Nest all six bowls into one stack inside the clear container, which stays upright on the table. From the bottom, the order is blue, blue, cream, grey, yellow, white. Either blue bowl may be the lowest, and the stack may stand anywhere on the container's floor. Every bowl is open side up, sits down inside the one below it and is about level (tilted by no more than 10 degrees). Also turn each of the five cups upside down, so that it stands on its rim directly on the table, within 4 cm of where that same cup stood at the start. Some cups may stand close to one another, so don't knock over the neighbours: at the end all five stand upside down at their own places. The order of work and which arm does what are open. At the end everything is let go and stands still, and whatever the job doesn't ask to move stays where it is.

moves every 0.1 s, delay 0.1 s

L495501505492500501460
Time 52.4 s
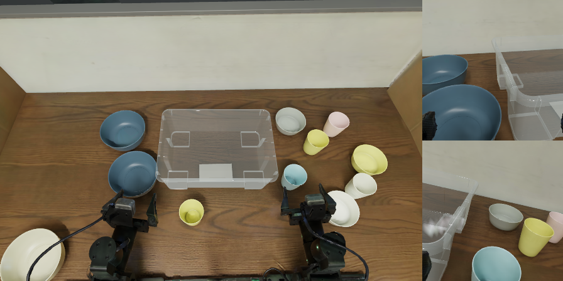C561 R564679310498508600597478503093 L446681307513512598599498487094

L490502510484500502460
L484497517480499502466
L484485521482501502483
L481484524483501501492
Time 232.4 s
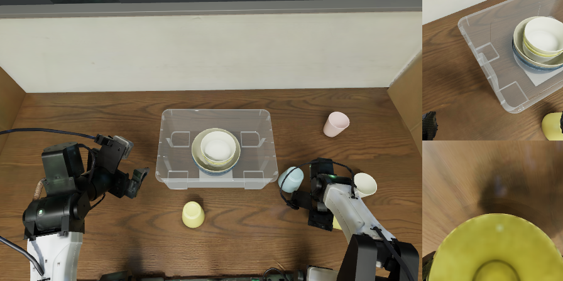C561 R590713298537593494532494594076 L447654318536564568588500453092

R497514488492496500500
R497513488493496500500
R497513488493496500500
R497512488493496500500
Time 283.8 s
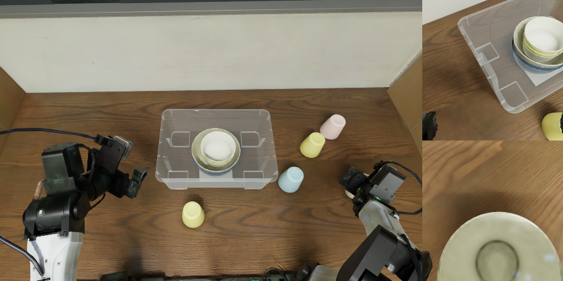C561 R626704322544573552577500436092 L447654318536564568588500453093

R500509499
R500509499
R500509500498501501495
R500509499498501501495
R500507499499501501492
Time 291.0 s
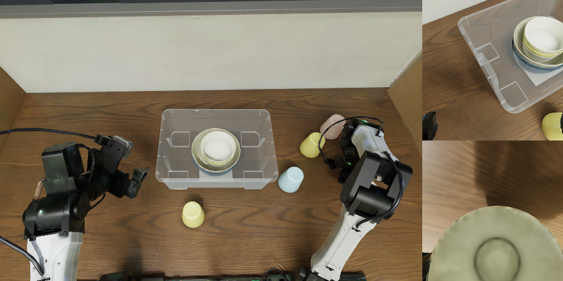C561 R628712322547577457572496570077 L447654318536564568588500453093

R498507495496498500500
hold
hold
hold
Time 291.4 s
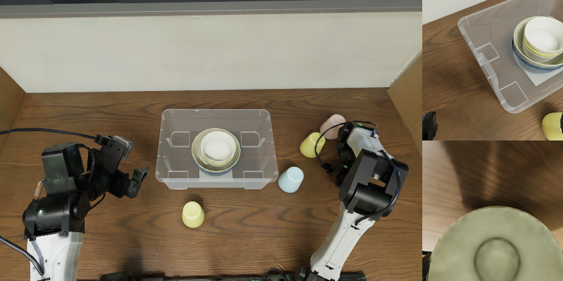C561 R627715320547575454570500571077 L447654318536564568588500453093

hold
hold
R499499501500500500515
R499499501500500500515
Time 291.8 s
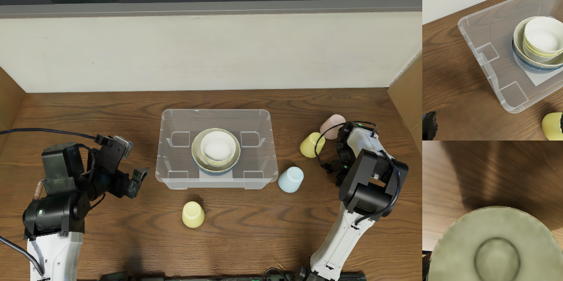C561 R627715320547575454570500571080 L447654318536564568588500453093

R500499501501500500509
hold
hold
hold
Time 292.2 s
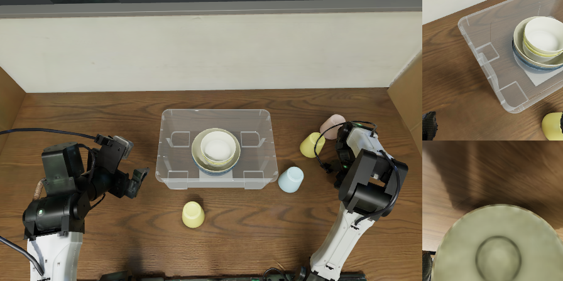C561 R627715320548575454570499572091 L447654318536564568588500453093

R503481498508501505500
R507463497515501509500
R506454496521500514500
R508454496523500517500
R502468494521499521500
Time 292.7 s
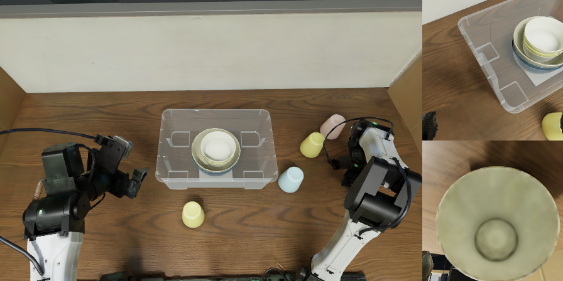C561 R629706319541584464570496571091 L447654318536564568588500453093

R498481496519497523500
R496492499519497523500
R497496502520497523500
R496499502521497523500
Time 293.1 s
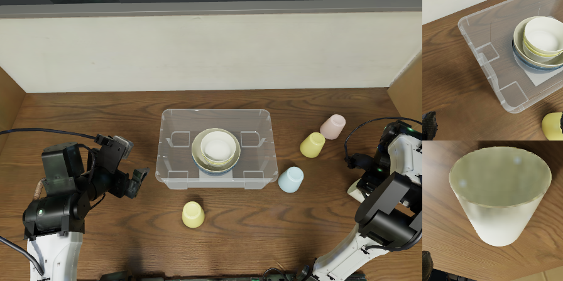C561 R631701316523595479571499570091 L447654318536564568588500453093

R496500503522497522500
R494497504518498516500
R493494506514520509500
R493492507511543504500
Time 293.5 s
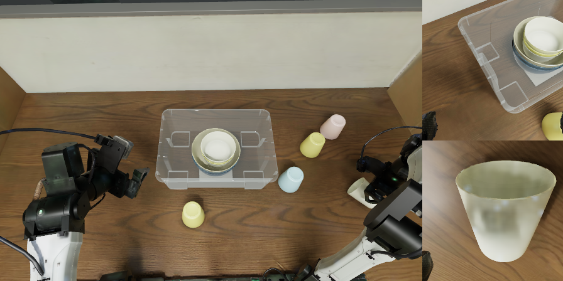C561 R631703315504600492572502569091 L447654318536564568588500453093

R496492506509563502500
R497491504507574501500
R499491503506579500500
R499491503506582500500
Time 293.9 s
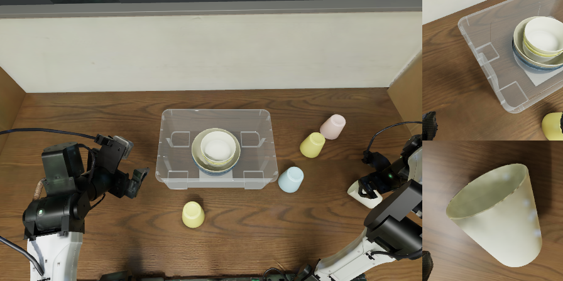C561 R630703315501600495597500523091 L447654318536564568588500453093

R499491503506583500500
R499491503506583500500
R499491503506584500500
R500491503505584500500
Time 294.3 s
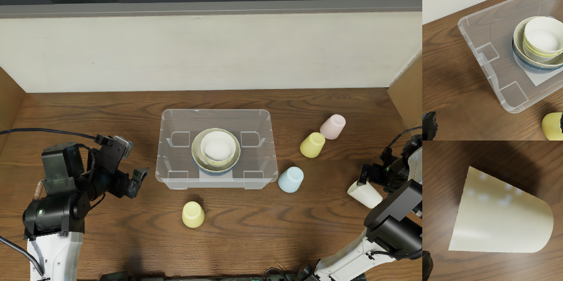C561 R630703315500600495586497449091 L447654318536564568588500453093

R500491503505584500500
R500491503505584499500
R501491504505584499500
R501491503505584499500
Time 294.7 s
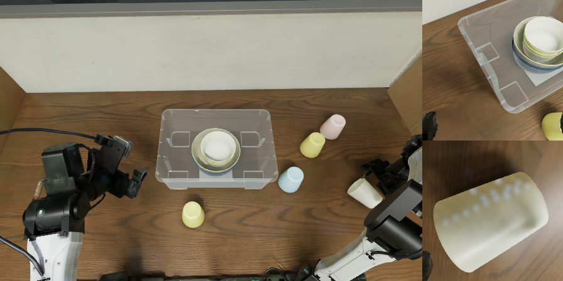C561 R629703315500600496525496403091 L447654318536564568588500453093

R501491503505584499500
R501491503505584499500
R502491503504561499500
R502491503504539499500
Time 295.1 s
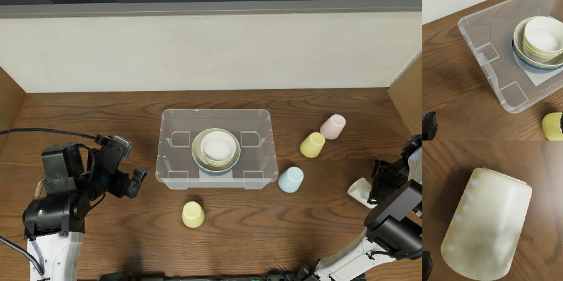C561 R629703315499600496450496413091 L447654318536564568588500453093

R502491503504521499500
R503491503504512499500
R502491503504507500500
R502491503504505500500
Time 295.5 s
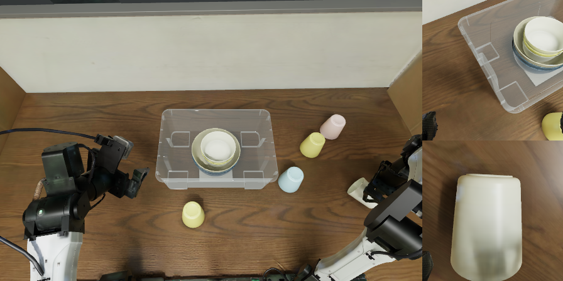C561 R628703316499600497433497426091 L447654318536564568588500453093

R503491502503504499500
R504491502503502498500
R504492502502501498500
R503495501
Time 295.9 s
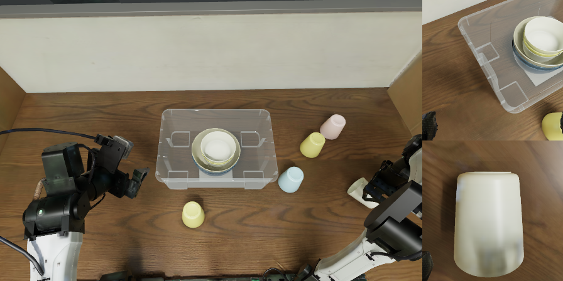C561 R628702316499600499430498429091 L447654318536564568588500453093

R502498501
hold
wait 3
R506507496506499506500
R511513492511499511500
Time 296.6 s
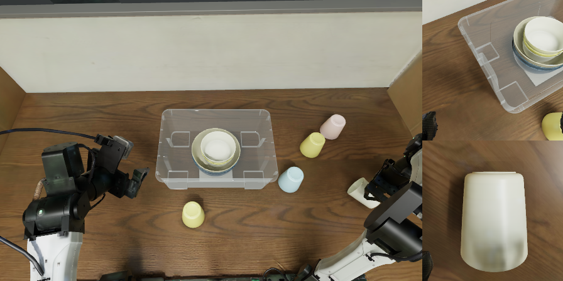C561 R629701316499600500429500429091 L447654318536564568588500453093

R512518490515498516500
R506524492516495519500
R498530498517493521500
R494534501518493522500
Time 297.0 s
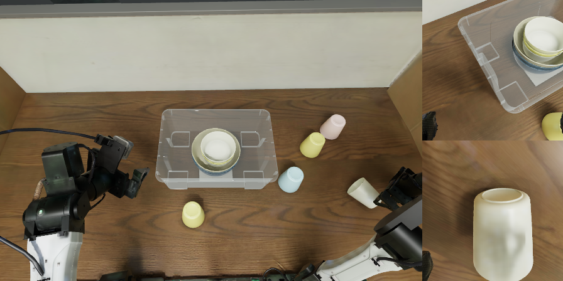C561 R636702312489598516427502432091 L447654318536564568588500453093

R492533503519493522500
R491531504519494522500
R491530504520495522500
R493527505521495521500
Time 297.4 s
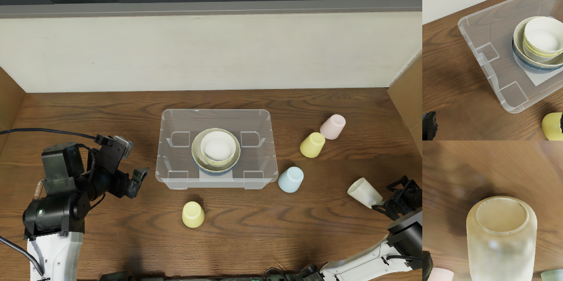C561 R637709311470590532428500431091 L447654318536564568588500453093

R493521505519496518500
R494518507517496514500
R493512507512496510500
R494510506508497507500
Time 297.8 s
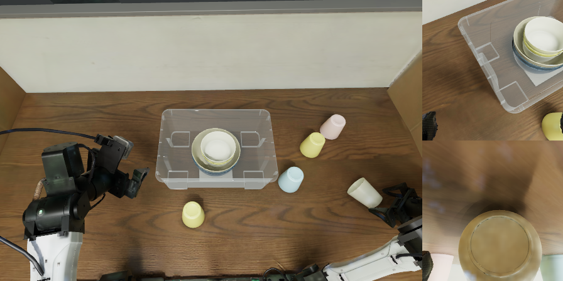C561 R637714311456578544429500430091 L447654318536564568588500453093

R494509504505498505495
R494510503503499504495
R494511501502499505492
R494511501501499505492
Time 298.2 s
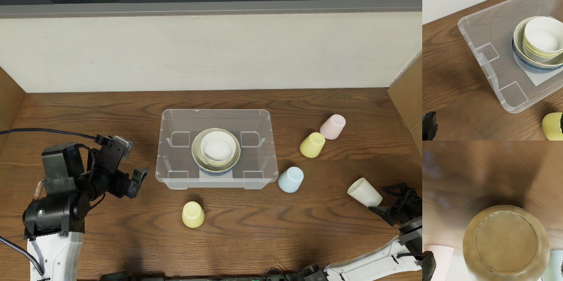C561 R637714312454575547430502429085 L447654318536564568588500453093

R494511500501499504492
R496507500500499503492
R497502500500500501492
R498502500500500501492
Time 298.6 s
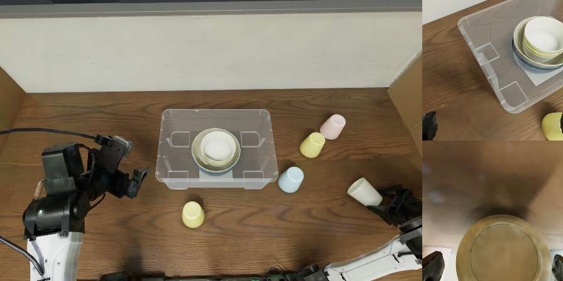C561 R636716312451573548431501428073 L447654318536564568588500453093

R498501499500500501492
R498501499499500501492
R498501499499500500492
R499502499499500500492
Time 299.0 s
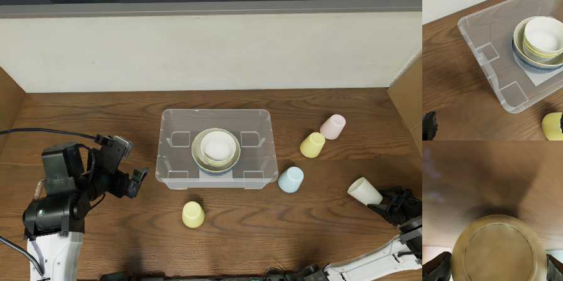C561 R636716312451573548431501428062 L447654318536564568588500453093

R498502499499500501492
R499501499499500501495
R499501499499500500495
R504487501501500497506
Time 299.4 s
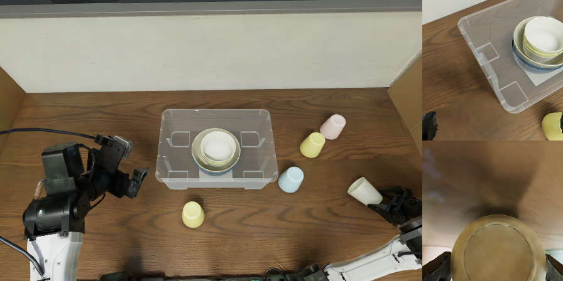C561 R636716312451573548431501428061 L447654318536564568588500453093

R509473504502500494500
R507472503501500495500
R507473503502500495500
R505475502501500496500
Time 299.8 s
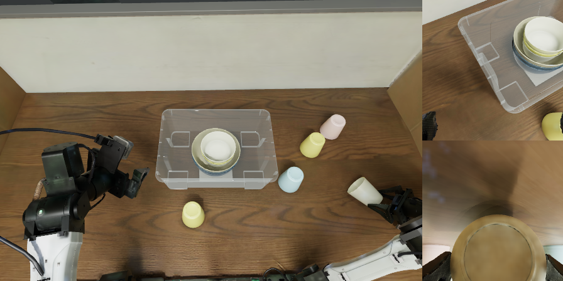C561 R635715312449572547431498428061 L447654318536564568588500453093

R503475501501500497500
R505476502501500496500
R507478503502500494500
R509479504503500493500
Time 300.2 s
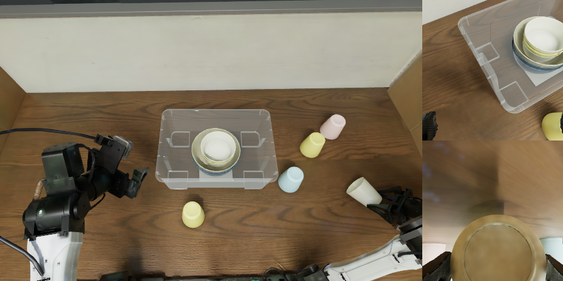C561 R633713311446571546431494428061 L447654318536564568588500453093

R509480504503500493500
R509480504503500493500
R509480504503500493500
R508482504502500494500
R505488502501500496500
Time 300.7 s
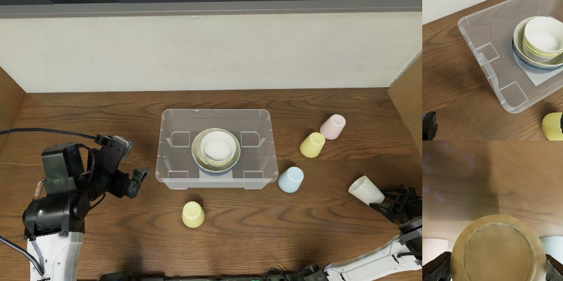C561 R635710311449572547431498428061 L447654318536564568588500453093

R502496501
hold
R499502500
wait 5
R498495502500496493500
R497490505501491486500
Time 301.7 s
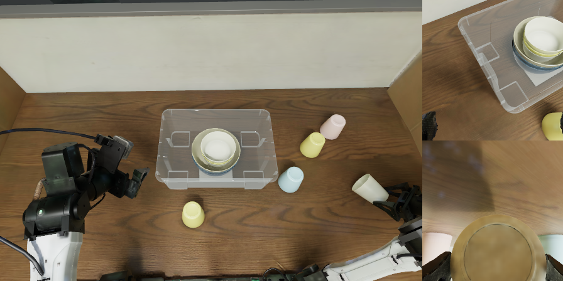C561 R636707312451573547431500428061 L447654318536564568588500453093

R495489505500487480500
R490492505500484478500
R488500503498482479500
R489506500497482480500
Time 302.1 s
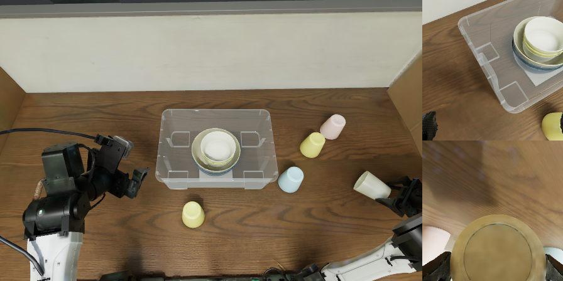C561 R636703314463581544440515421061 L447654318536564568588500453093

R490507499496482479500
R489506498496482478500
R490504498497482478500
R491503498497482478500
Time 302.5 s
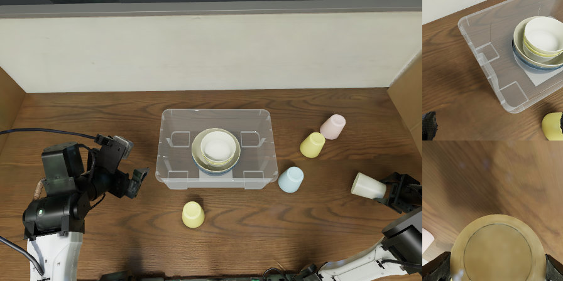C561 R634704315476589539458527413061 L447654318536564568588500453093

R491504498496482479500
R491505498496482479500
R491504499496482478500
R492503498497482478500
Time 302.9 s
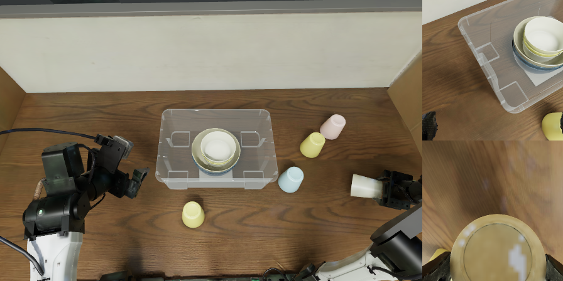C561 R632703317492593536480534408061 L447654318536564568588500453093

R492502498497482478500
R493502497496482478500
R492502498496482477500
R492503498496482477500
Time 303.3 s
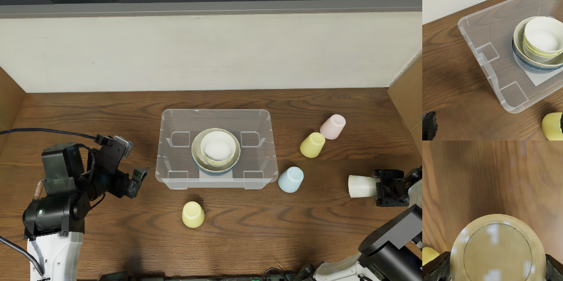C561 R631702318508592538504538407061 L447654318536564568588500453093

R492503497496482477500
R493503497496483477500
R493503497496483477500
R492503497495483478500
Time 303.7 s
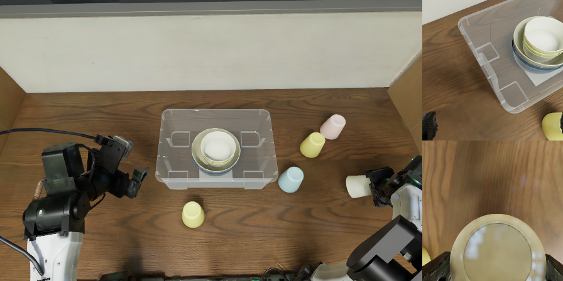C561 R629700319525587543528536411061 L447654318536564568588500453093

R492504497495483478500
R492503498496483477500
R492504497496483477500
R492504497495483477500
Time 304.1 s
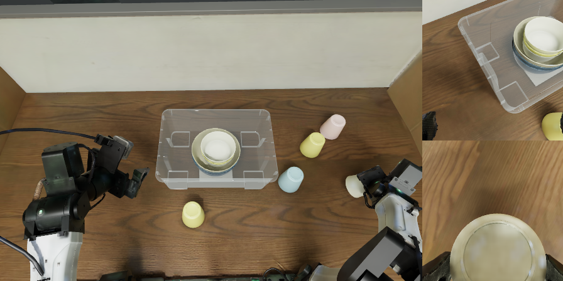C561 R628698321538578550549528418061 L447654318536564568588500453093

R491505498495484477500
R491505498495484477500
R491510497495484478500
R491515497495484478500
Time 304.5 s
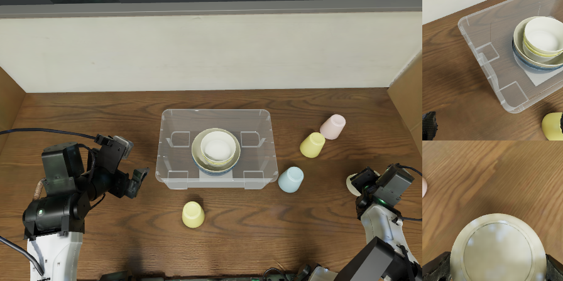C561 R627697322548566558567516427061 L447654318536564568588500453093

R491522496494488485500
R491525496493492492500
R493525496494495497500
R494526497494497499500
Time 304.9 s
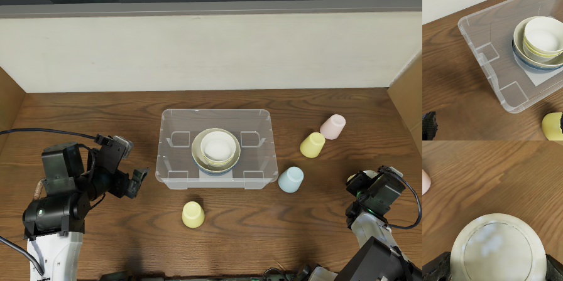C561 R626698322552557564575505434061 L447654318536564568588500453093

R494526496494498500500
R494525496495498500500
R494524496495498500500
R494524495495498501500
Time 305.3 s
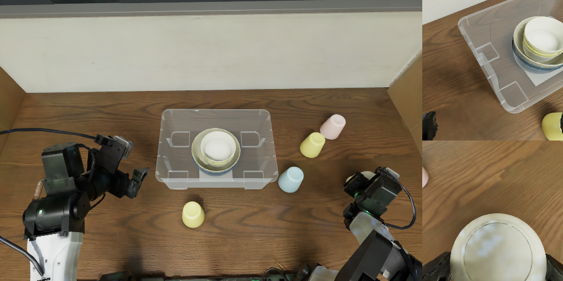C561 R626701323552557564576503435061 L447654318536564568588500453093

R494521495495499501500
R494518495495499501500
R494516496496499500500
R494516496496499500500
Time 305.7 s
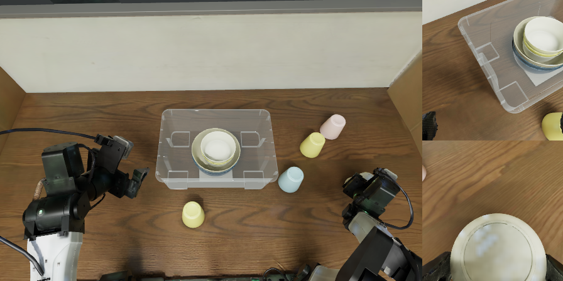C561 R626703322552557564576503435061 L447654318536564568588500453093

R494516495496499501500
R494516495495499501500
R495512496496499501500
R497507498
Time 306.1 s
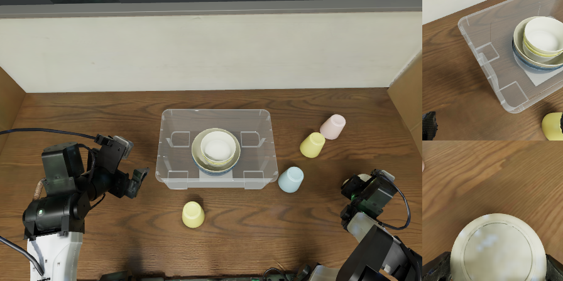C561 R625705322551559563577502436061 L447654318536564568588500453093

R499504499
R499502500
hold
hold
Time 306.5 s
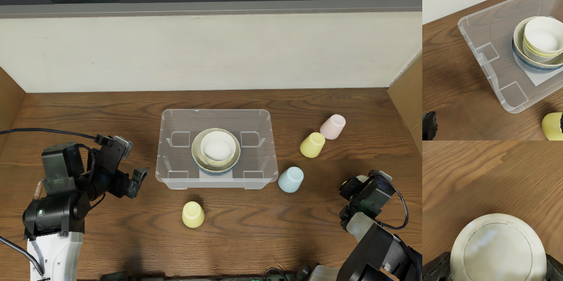C561 R625707321551560562577501436061 L447654318536564568588500453093

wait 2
R500500500500500500532
R500500500500500500532
R500499500500500500516
hold
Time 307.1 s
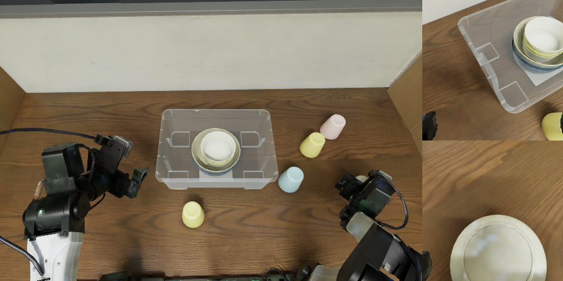C561 R625707321551560562577501436092 L447654318536564568588500453093

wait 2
R504476504504500497500
R508452509507500494500
R507438508507500494500
R507432508506500495500
